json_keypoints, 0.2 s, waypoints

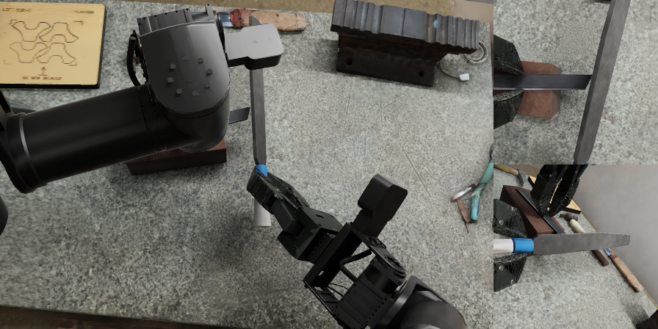R 398 -30 82, 71 53 -47, 6 -70 -71, 19. L 477 83 79, 1 0 -100, -95 -32 -1, 21. Camera 143 1 855, 33 -1 -94, 7 -100 3
{"right": {"points": [312.5, -93.5, 137.8, 396.5, -16.2, 95.7, 398.8, -43.9, 67.9]}, "left": {"points": [476.1, 83.4, 198.7, 457.8, 76.2, 78.6, 497.0, 89.5, 78.9]}}

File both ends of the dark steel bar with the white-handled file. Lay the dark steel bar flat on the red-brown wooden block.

{"right": {"points": [247.5, -102.6, 137.1, 332.2, -32.5, 88.0, 333.3, -46.5, 73.8]}, "left": {"points": [476.0, 83.4, 198.8, 467.9, 79.7, 78.7, 486.8, 86.1, 78.9]}}
